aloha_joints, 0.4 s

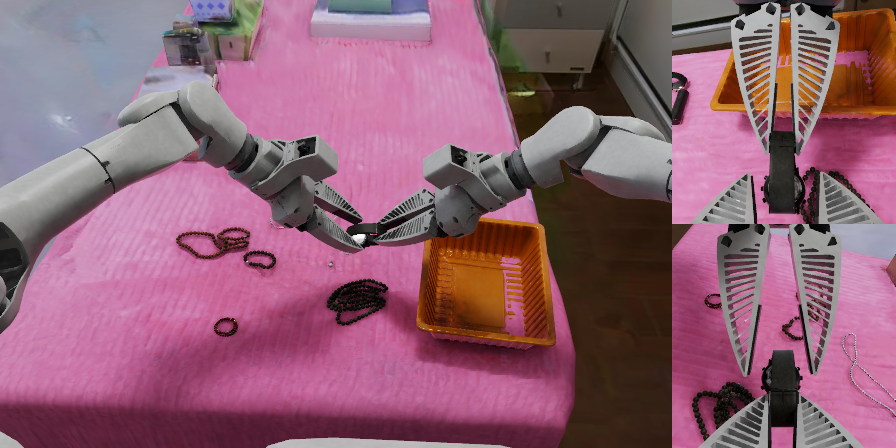R joints 44 -42 -113 -71 58 4 49, 632 -13 132, 14 74 -66, 98 0 21, 18. L joints -28 47 79 -83 -32 23 -58, 628 36 137, 17 -62 -76, -98 -3 -19, 48. Camera -57 21 805, 72 5 -69, 5 -100 -2
[-0.483, 0.821, 1.371, -1.457, -0.567, 0.399, -1.018, 0.40, 0.763, -0.731, -1.976, -1.242, 1.007, 0.072, 0.864, 0.15]

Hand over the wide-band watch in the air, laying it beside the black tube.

[-0.499, 0.865, 1.358, -1.487, -0.578, 0.402, -1.039, 0.42, 0.804, -0.820, -1.983, -1.311, 1.017, 0.041, 0.872, 0.11]
